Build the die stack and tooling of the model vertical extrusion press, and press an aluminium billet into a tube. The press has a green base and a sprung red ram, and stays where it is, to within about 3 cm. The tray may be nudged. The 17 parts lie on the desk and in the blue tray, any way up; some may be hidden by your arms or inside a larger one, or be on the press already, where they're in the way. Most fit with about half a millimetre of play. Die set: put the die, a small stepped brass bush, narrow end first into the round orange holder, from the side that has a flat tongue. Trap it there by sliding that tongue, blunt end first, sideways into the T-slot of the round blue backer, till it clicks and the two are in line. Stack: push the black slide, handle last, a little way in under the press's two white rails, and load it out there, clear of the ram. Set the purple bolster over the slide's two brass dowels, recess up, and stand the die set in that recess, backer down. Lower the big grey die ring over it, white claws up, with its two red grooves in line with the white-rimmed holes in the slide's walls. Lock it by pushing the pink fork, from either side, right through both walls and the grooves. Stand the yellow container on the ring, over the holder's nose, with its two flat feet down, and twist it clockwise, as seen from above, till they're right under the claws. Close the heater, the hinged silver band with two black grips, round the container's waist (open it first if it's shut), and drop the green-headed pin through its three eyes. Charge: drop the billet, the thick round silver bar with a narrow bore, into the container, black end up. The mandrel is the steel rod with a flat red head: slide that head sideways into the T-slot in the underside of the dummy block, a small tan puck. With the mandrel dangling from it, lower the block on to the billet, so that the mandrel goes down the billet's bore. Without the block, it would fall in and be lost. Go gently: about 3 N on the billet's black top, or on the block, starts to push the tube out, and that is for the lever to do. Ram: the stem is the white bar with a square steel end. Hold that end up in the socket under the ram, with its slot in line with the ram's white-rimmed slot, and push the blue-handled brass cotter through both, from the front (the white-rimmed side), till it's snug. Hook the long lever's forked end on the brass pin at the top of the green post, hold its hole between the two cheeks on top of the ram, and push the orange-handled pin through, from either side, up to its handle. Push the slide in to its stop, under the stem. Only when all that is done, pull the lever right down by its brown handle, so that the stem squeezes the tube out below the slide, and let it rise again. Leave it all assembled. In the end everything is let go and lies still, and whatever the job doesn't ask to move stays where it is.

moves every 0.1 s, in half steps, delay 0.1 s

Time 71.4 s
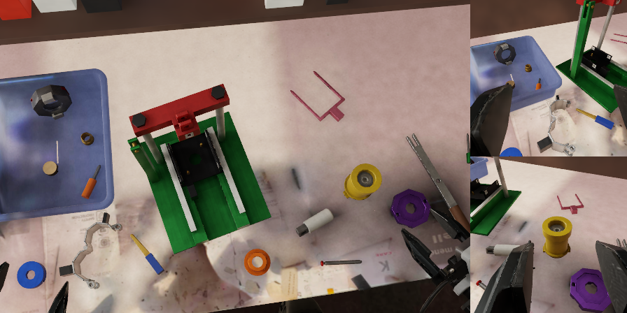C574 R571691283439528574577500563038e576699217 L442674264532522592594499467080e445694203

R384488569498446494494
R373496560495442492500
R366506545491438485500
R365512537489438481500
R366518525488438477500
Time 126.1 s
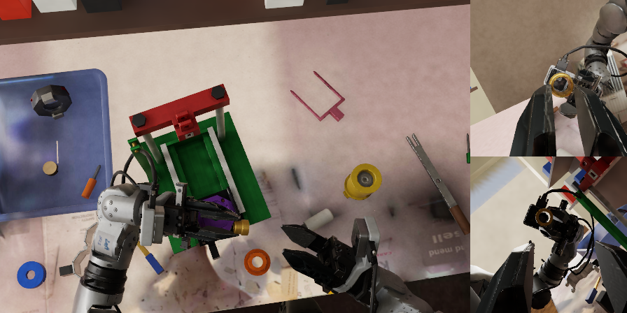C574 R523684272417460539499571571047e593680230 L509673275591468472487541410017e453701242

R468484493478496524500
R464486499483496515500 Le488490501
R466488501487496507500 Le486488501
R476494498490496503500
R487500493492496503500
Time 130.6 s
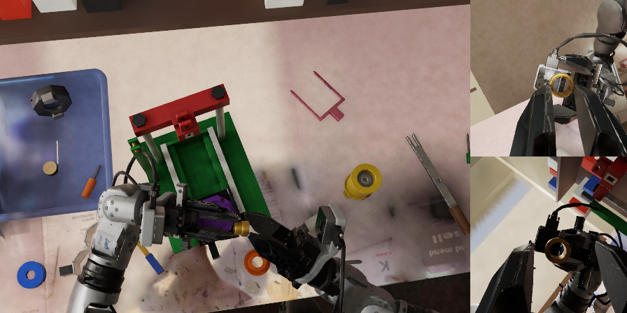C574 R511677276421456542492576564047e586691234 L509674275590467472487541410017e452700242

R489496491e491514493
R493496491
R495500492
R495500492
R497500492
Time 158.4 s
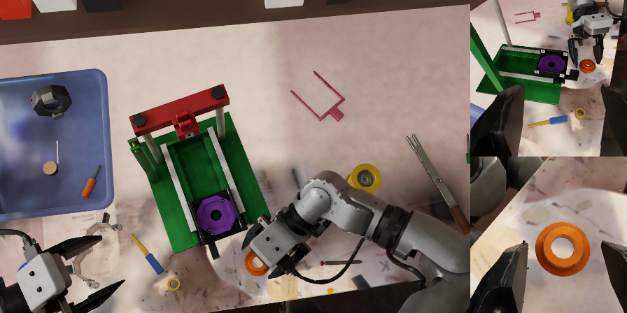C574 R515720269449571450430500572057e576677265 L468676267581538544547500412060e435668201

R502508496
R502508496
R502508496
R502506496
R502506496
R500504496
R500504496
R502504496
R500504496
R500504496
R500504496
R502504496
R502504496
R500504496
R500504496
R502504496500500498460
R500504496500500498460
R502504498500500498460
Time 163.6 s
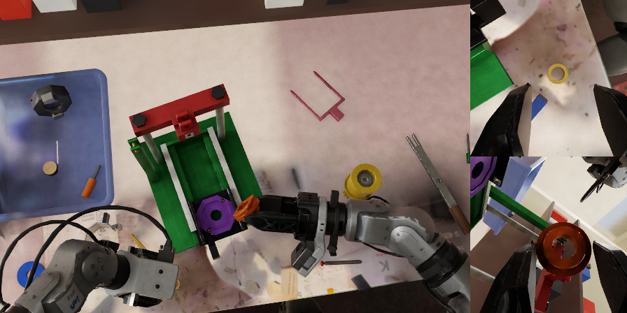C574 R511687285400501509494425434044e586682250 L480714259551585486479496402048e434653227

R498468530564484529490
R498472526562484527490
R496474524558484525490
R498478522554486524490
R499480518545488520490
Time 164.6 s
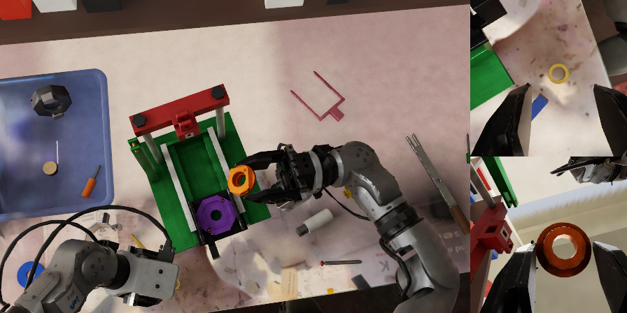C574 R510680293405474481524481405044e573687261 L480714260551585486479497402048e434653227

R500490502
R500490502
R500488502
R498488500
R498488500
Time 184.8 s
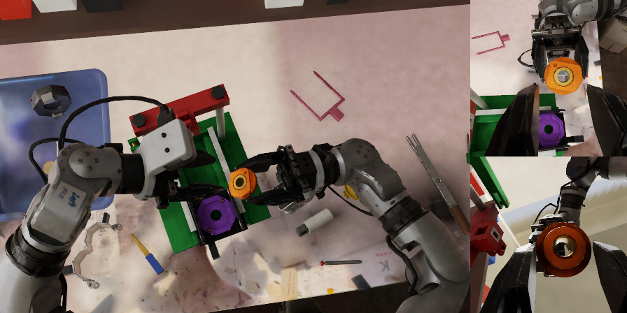C574 R510677290406476475531472409044e576680263 L501668293586550511524479405057e442660253

R509494457452466472490 L437508481481470511513
R510494453450464472490 L422528470477462514500
R510496453450466472490 L413542461472458518500
R509496461456470474490 L397552454474456526500e469480415
R511498469460474477490 L392556451476460530500e475472410
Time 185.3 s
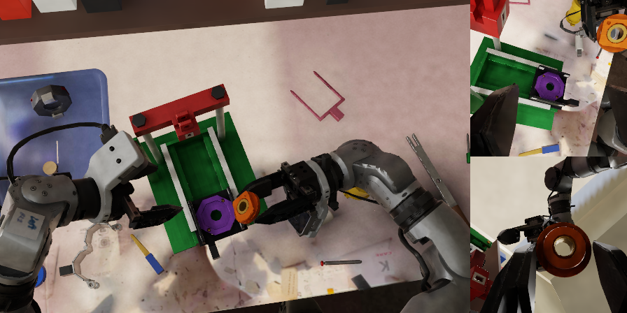C574 R512675281411484457543439433044e577674265 L481675289573563527555470422069e436657241

R510498479469482483490 L386566447473462534500
R509500487477488486490 L392572447471468534500
R506500494487494493490 L386572451473468538500
R504500500492498495490 L383570453475468538500
R504502504 L379568452473468540500
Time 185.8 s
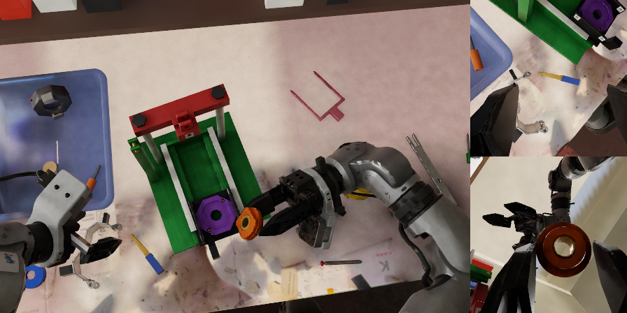C574 R512674277415485450544427447044e577671266 L455690277544586528581476447069e434653226

R504502506 L377566452471468540500
R504502506 L379562454467466537500
R504500506 L379556456465462535500
R502500504 L393550463468462530500
R502500504 L406548468470464526500
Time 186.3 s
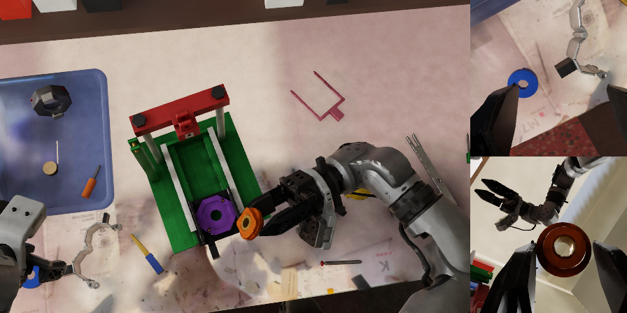C574 R512674277415484450544427448044e577671266 L430705267515598511595489472069e434653224

R502500504 L434548477480474519500
R502502506 L453552482487482513500
R502502506 L475546490496490506500
R502502506 L492540497
R502502504 L496520500
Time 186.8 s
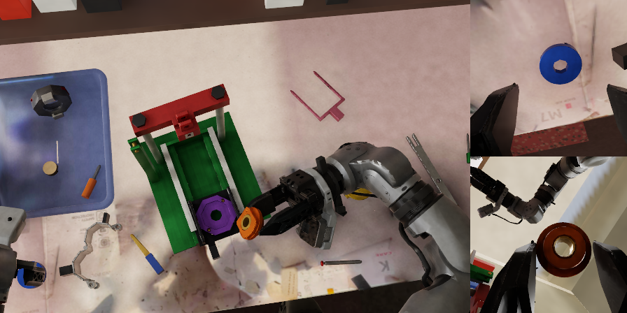C574 R512674278415484450544427448044e577671266 L421715264505600503599495484069e433656227

R502502504 L500508502
R502502504
hold
L496498498
L496498498
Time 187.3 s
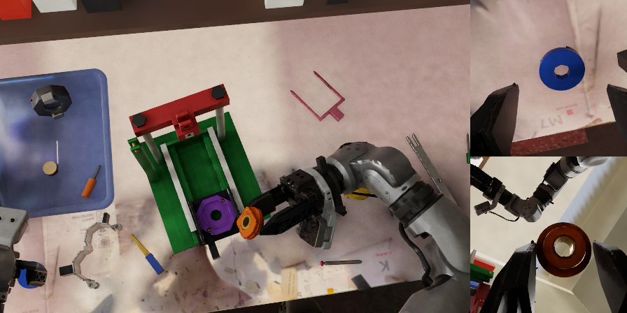C574 R512674278414484451544427448044e577671266 L421716264506600503599495484069e433657228

hold
L496498498
L496498498
hold
hold
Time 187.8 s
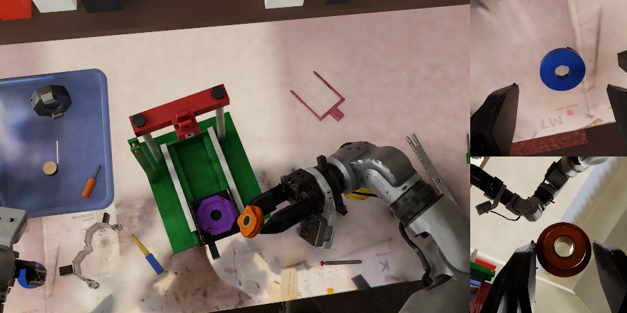C574 R513674278414484451543426448044e577671266 L421716264506600504599495485069e433657227

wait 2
L498506498
L500510498
L502514500
L504514502
L504512502
L508512505
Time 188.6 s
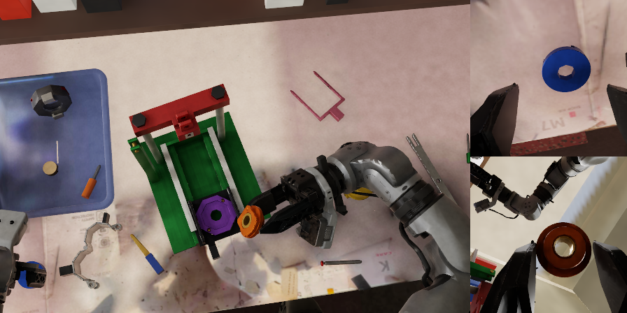C574 R513674278414484451543426448044e577671266 L421719264505600503599496485069e433657227

L506512504
L506512504
L506512504
L506512504
L506508502
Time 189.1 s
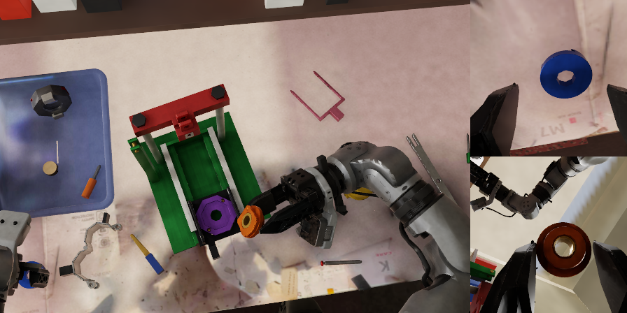C574 R513674278414484451543426448044e577671266 L421721264505600503599496485069e433658228

L506508504
L506508504
L506510504
L506508502
L506510502
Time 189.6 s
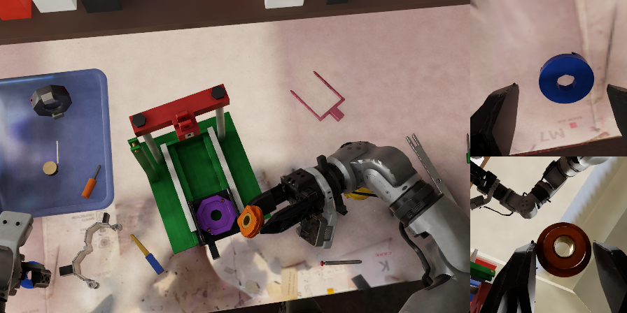C574 R513674278414484451543426448044e577671266 L421722264504600503599496485069e433658228

L506510504
L504506504
L506504504
L504502502
L504502502
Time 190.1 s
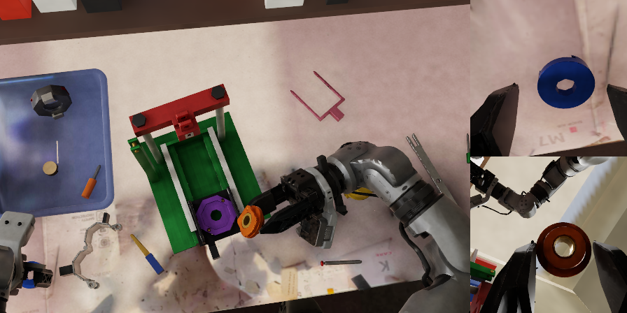C574 R513674278414484451543426448044e577671266 L421724264505600503599496485069e433659228

L504502502
L506502502
L506502502
L504500502
L504500502
L506502502
L504502502
L504502502
L506502502
L506502502
L506502502
L506502502
L506500502
L506500502
L508502503
L510502505
L510502505
L508500503
L508500503
L508500503
L506500502
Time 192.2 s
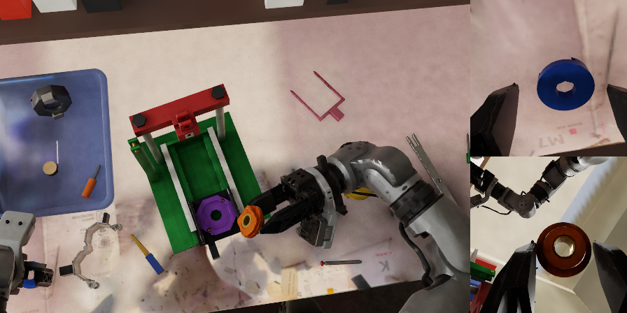C574 R513674278414484451543426448044e577671266 L421724264505600504599496485069e432659228

L506500502
L504500502
L506500502
L506500502
L506500502
L506500502
L506500502
L506500502
L506500502498502498460
L506500502498502498460
L504500502500502500460
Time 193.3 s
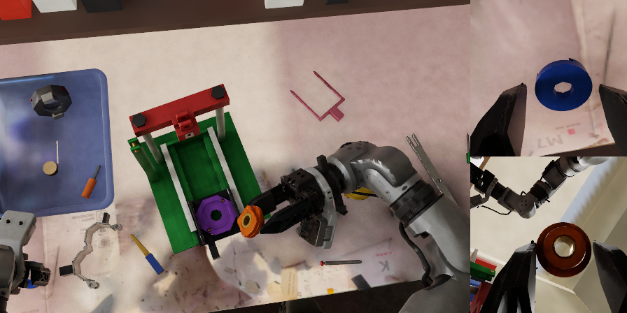C574 R513674278414484451543426448044e577671266 L422724265505600503599495485043e432659228

L502502500500500500460
L504502500500500500460
L504500500500500500460
L504500500
L504500500
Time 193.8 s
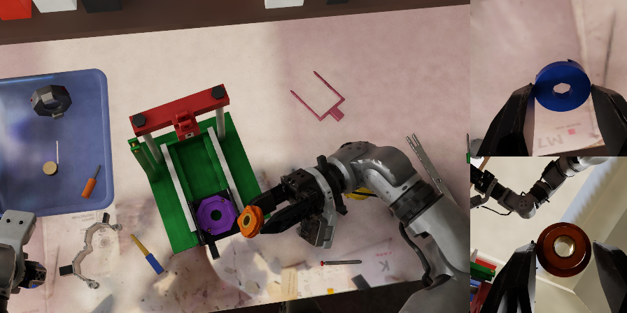C574 R513674278414485451543426448044e577671266 L422724264505600503599496485043e433659229

hold
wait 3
L502484500
L502468500
L506444504502504498490
L506430504504508498490
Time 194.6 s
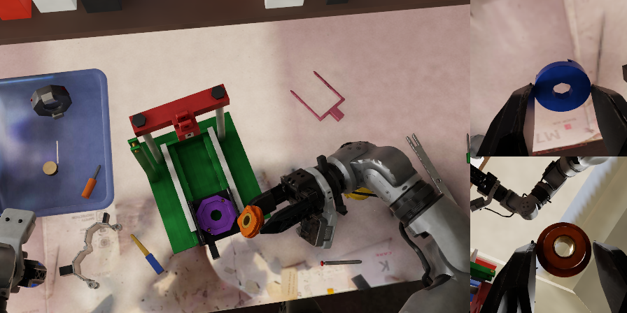C574 R513674278414485451543426448044e577671266 L423719265506600504599494485043e433657228

L523424514513520491490
L539428519517530485490
L560436531526542476490
L571438540532550472490
L579440544538554473490
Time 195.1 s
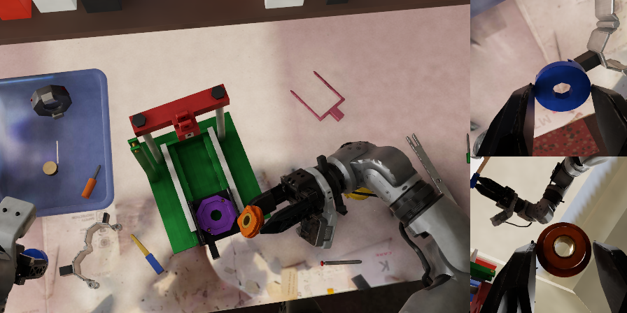C574 R513674278414485451543426448044e577671266 L431703270520597515592487463043e434653224

L584442549540556473490
L586442551542556475490
L586444551542556479490
L584444549543556483490
L584446549545556486490
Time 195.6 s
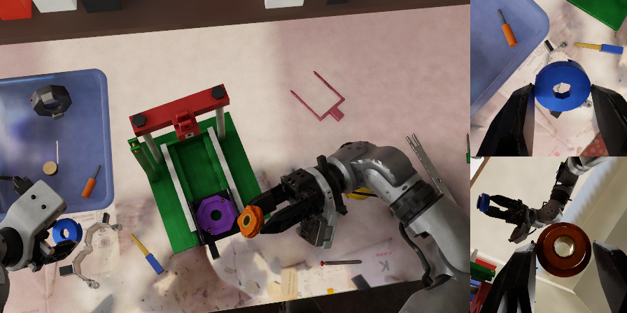C574 R513674278414485451543426448044e577671266 L449692280544585530568491427043e434651221

L585448545545556488490
L583446543547556488490
L581446535547556490490
L580448528549556490490
L576448522549556492490
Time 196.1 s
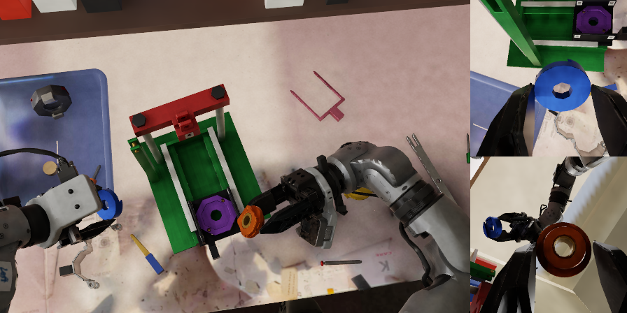C574 R513674278414485451543426448044e577671266 L466682288563571533533514407043e434652224

L577450516549556494490
L571454512548556496490
L565456509548556498490
L562462505548556498490
L560466499548556498490
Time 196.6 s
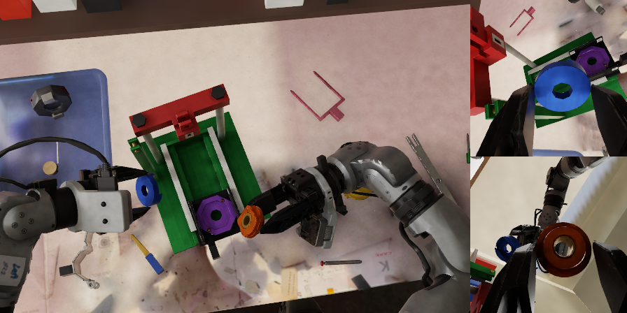C574 R513674278414485451543426448044e577671266 L481674290578558524495544410043e433657231

L555472494548556500490e504540548
L553480492546556500490e508546555
L548486496546556502490
L544492500546556502490
L542514503540558505490
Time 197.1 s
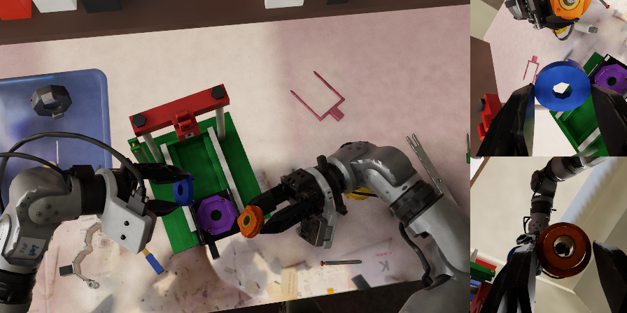C574 R513674278414485451543426448044e577671266 L493672288585553506462568438043e437665243

L537528509534558505490
L533538511528554506490
L531542511523548508490
L530530498517536507490
L533520489516530505490e524490526
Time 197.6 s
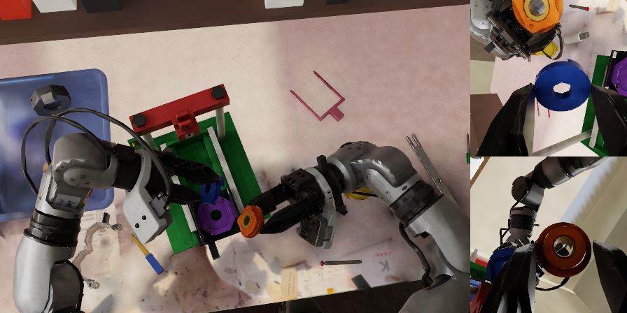C574 R513674278414485451543426448044e577671266 L501680289581556484442575470043e445672257

L530504480510518505490e503478508
L530496476504512500490
L520492481
L515492489
L508492495
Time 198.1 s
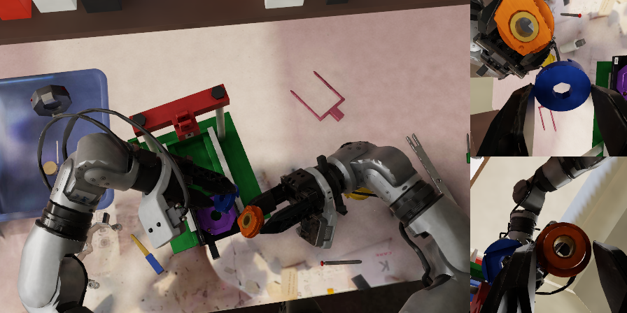C574 R513674278414485451543426448044e577671266 L505681286579559481438575477043e447671258

L508492495
L506492496
L506492496
L506492496
L506492496
L506492496
L506492496
L506492496
L506492496
L504492496
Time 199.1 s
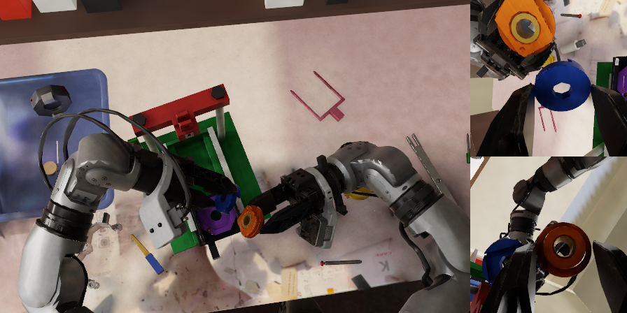C574 R513674278414485451543426448044e577671266 L505681286578559481438575477043e447671258

L504494496
L504494496
L504494498
L504494498
L504496498
L502496498
L502496498
L502496498
L502496498
L504496498
L504496498
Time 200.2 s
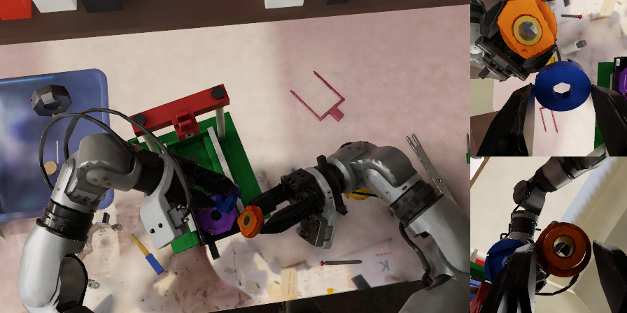C574 R513674278414485451543426448044e577671266 L505680286579559481438575478043e447670259

L502496498
L502496498
L502496498
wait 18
L502500498
L506500496
L506500496500498500490
L504502498e491484493
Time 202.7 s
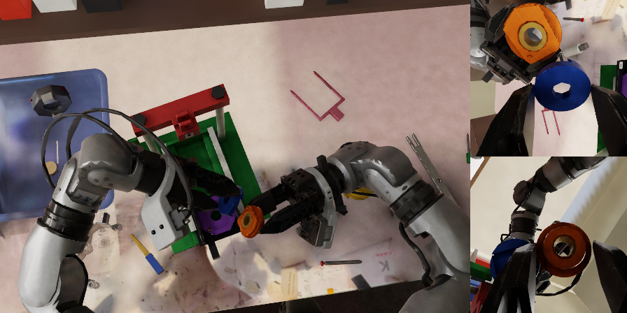C574 R513674278414485451543426448044e577671266 L506680285579558480439576479043e447670259

L504502498e491480493
L502504496498496502490
L504502494
L502500498
L502500500
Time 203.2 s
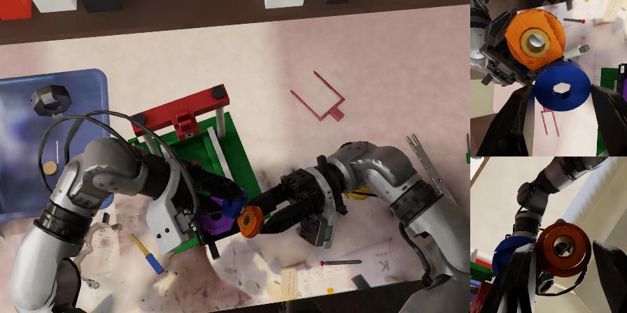C574 R513674278414485451543426448044e577671266 L507680284579559480438575477043e446668258

hold
hold
L498502504
L498502504
L498500502
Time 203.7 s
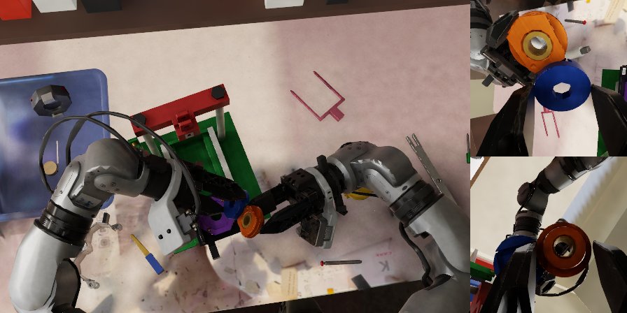C574 R513674278414485451543426448044e577671266 L508680284579558480438575477043e446668258

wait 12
L500500500
L502502500
L504502498
L504502496
L504500494
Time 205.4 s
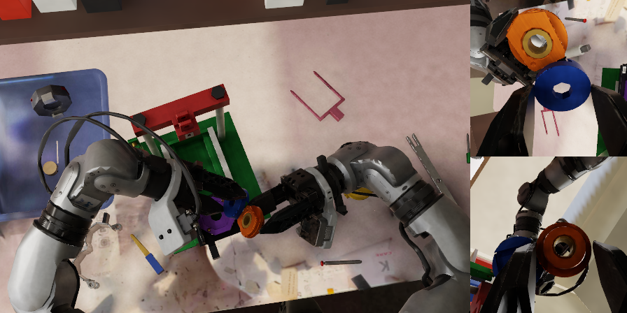C574 R513674278414485451543426448044e577671266 L508680284579559481439575476043e445667257

L502498494
L504498494
L505496492
L505496492e496486498
L505494492e496484498
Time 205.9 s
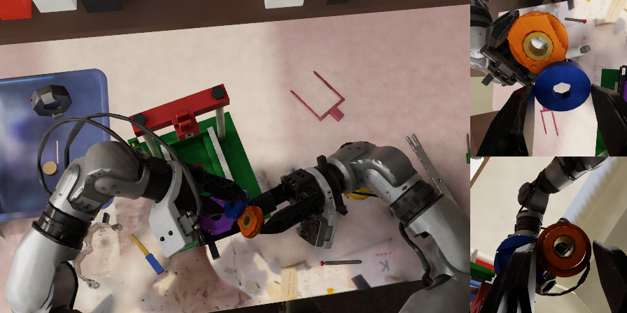C574 R513674278414484451543426448044e577671266 L508679284579559482439575476043e445667257

L505496490
L505498490
L505496490
L505494490
L505494490
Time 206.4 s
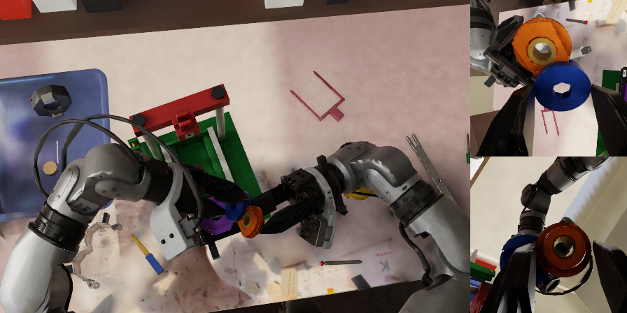C574 R513674278414484451543426448044e577671266 L509679283579559483439575475043e444665256

L505494490
L505496490
L505496490
L505496490
L505496492
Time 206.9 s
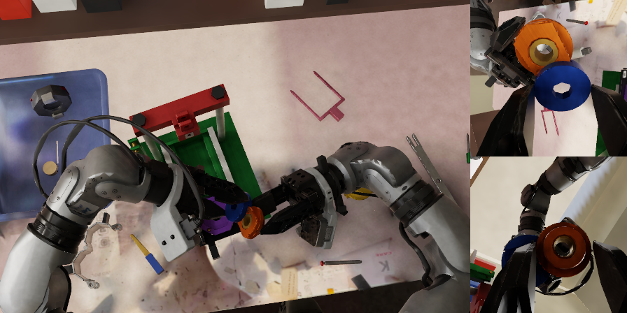C574 R513674278414484451544426448044e577671266 L509678283579559483438575475043e444665256

L505496492
L505496492
L505496492
L505496492
L505496492
L505496492
L502496494
L502498494
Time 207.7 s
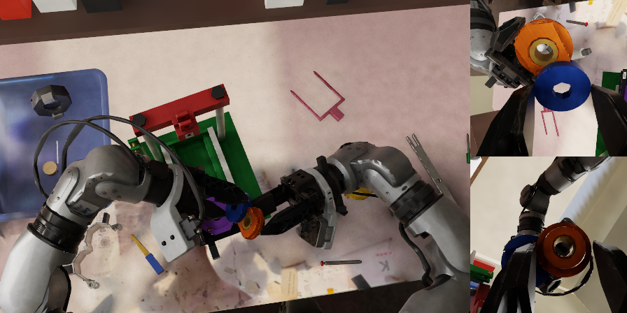C574 R513674278415484450544427449044e577671266 L509678282579559482438575475043e444664256

L502498496
L502498496
L502498496
L502498496
L502498496
L502498496
L502498496
L502498496
L502498496
L502498496
L502498496
L502498496
L502498496
L502498496
L502498496
L502498496
L502498496
L502498496
L502498496
L502498496
L500496496
L500498496
L500498496
L500500496
L502500494
L502500494
L504502496
L504500496
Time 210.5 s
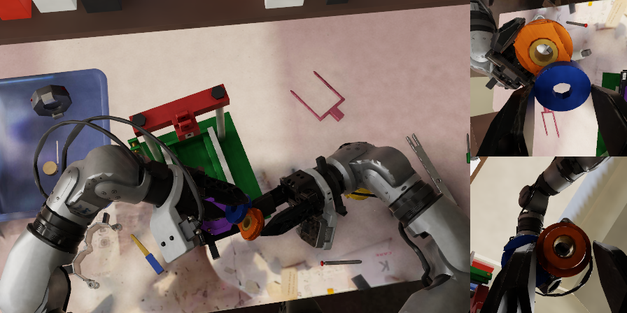C574 R513674277415483450545427449044e577671267 L509678282579559482438575475043e444664256

L506500498
L506500498
L504498500
hold
L502498500
hold
L500496498
L502498498
L504498496
L502500500500500500490
L500502502
L498504504
L498506506
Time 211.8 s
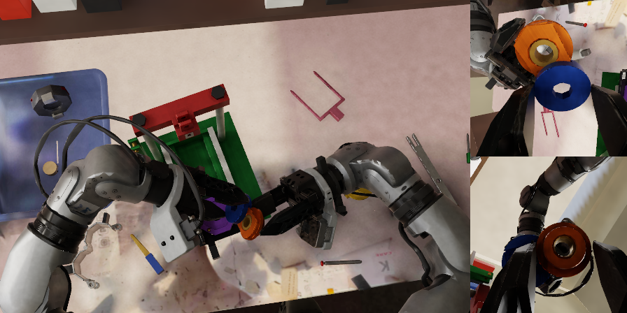C574 R513674278415484450544426448044e577671266 L509678282578559482438574476043e444664256

L495506508498500500490
L495508508
R502496494 L493508511
R503494492 L489514513498496506490
R503494492 L489512513496494506490
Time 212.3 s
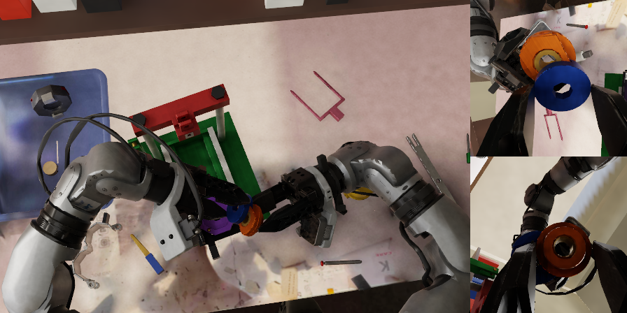C574 R513675279413486453541426446044e577671266 L509678282579558479438576479043e445665257

R501494492 L489512513496494506490
R501494492 L489512511498492506490
R503494492 L489512511498492506490
R503494492498496504490 L489512511498492506490
R503494492498496504490 L489512511498492506490
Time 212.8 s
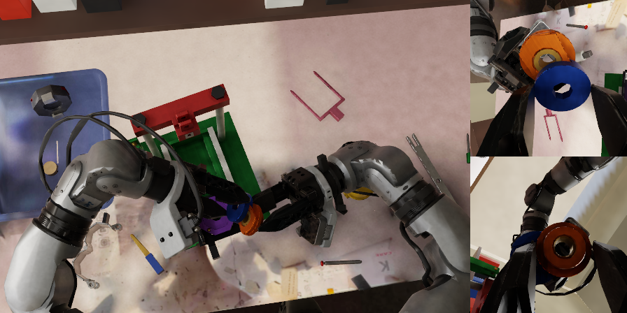C574 R512675279413486453541427446044e577671266 L509678282579558479438576478043e445665258

R503494492498496504490 L489512511498492506490
R503494492498496504490 L489512511498492506490
R503494492498496504490 L489512511498492506490
R503494492498496504490 L489512511498492506490
R500496494 L489512511498492506490
R500496494 L489512511498492506490
R500498496 L489512511498492506490
R500498496 L489510511498494506490
R500498496 L489510509498494506490
R500498496 L491510509498494506490
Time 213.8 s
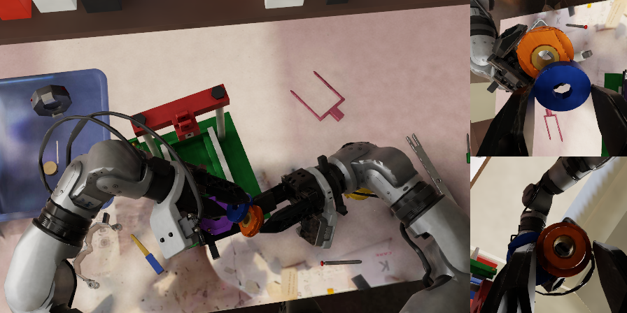C574 R513675278414485452542427447044e577671266 L509679283578559479438575478043e445665257

L491508507498494504490
L491508507498494504490
L493508507498494504490
L493508507498494504490
L493508507498494504490
L493506507498494502490
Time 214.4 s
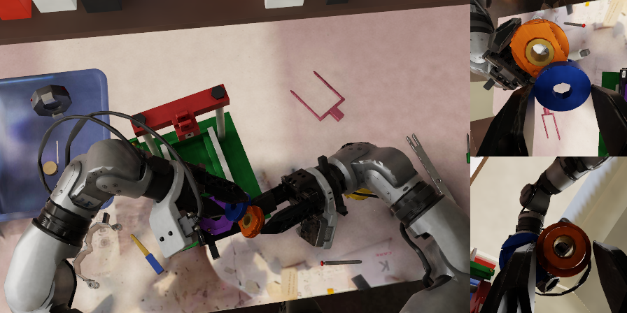C574 R513674278414484452543427447044e577671266 L508679283578559479437575477043e445665257

L493506507498494502490
L496504506
L498502506
L498502506
L498502504
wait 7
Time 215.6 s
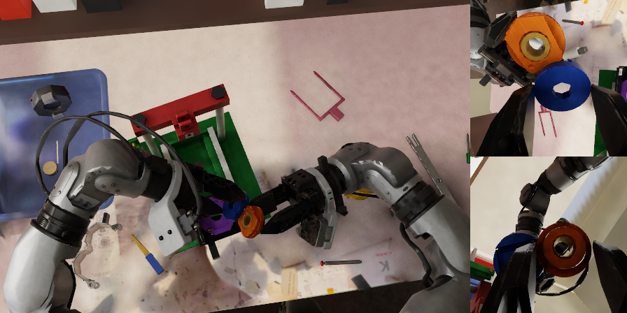C574 R513674278414484452543427447044e577671266 L508680284578560481437574475043e445665257

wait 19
L500498502
hold
hold
hold
L502498498
L502496498
L502496498
L502496498
L502498500
L502496500
L502498500
hold
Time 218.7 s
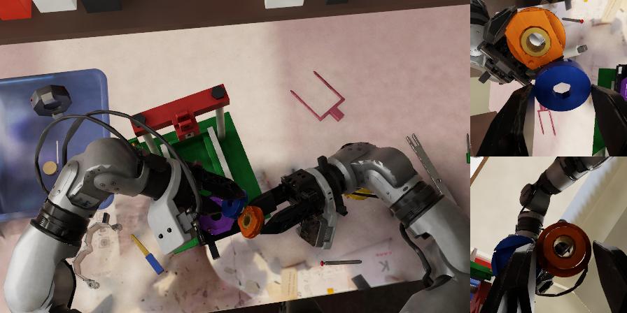C574 R513674278414484452543427447044e577671266 L507680284578560481437574475043e445665257

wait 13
L502500498
L504500498
L504500496
L504502496
L504502496
L500502496
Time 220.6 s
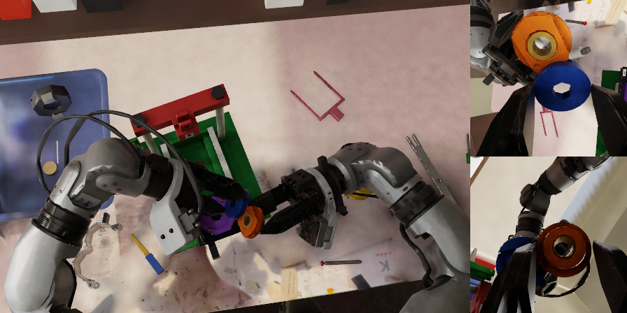C574 R513674278414484452543427447044e577671266 L509679284578559480438574475043e445665257

L500500496
L500500494
L500500496
L500498494
L500498494
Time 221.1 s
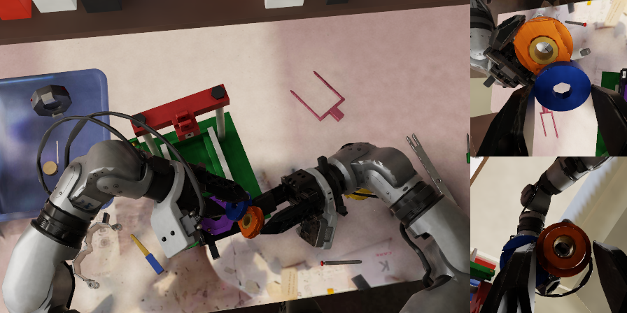C574 R513674278414484452543427448044e577671266 L509679283578559480438574475043e445665257

L500496494
L502496496
L502496496
L502496496
L502496494
